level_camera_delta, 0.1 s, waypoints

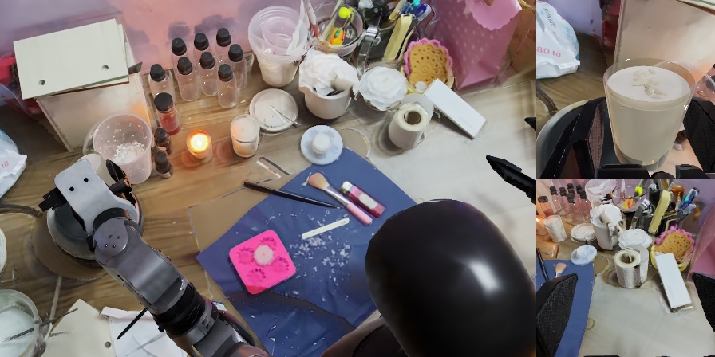R 333 809 415, -67 29 69, 73 5 68, 82. L -242 835 379, -41 44 80, 83 -18 53, 49. Camera 987, 0 91 41, 100 0 0

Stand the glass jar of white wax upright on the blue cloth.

R500500500 L506495493502504504458
